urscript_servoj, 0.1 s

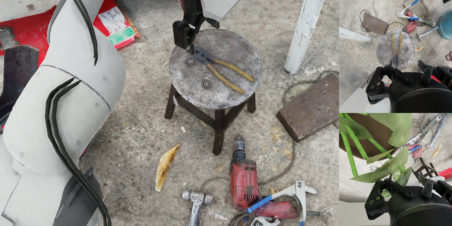R joints -4 -63 -8 -161 -2 126 -9, 346 -355 396, 47 3 -88, -1 100 3, 88. L joints -32 33 22 -58 -23 89 -79, 652 23 390, -7 -19 -98, -90 44 -2, 87. Camera 124 -22 1102, 42 10 -90, 23 -97 0
servoj([-0.0628, -1.1076, -0.1370, -2.8084, -0.0350, 2.1947, -0.1634]) # right
rq_move(0) # right
servoj([-0.5646, 0.5841, 0.3780, -1.0057, -0.4033, 1.5525, -1.3795]) # left
rq_move(2) # left

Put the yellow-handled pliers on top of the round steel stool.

halt
